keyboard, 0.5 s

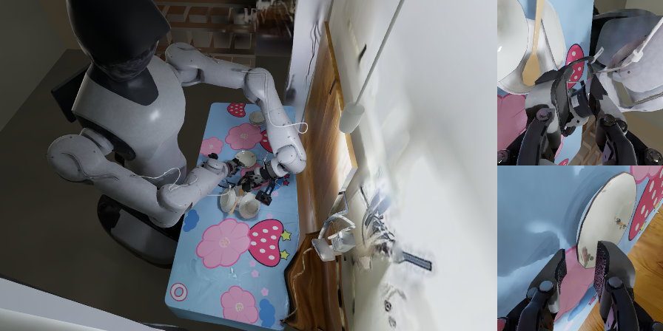R -41 1089 765, 44 67 60, 39 -74 54, 28. L -24 959 579, -78 62 -8, -62 -79 -1, 15. Camera 1117, 1 82 58, 100 -1 0

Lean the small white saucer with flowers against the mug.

R> d4 f7 w7 x28 L> x1
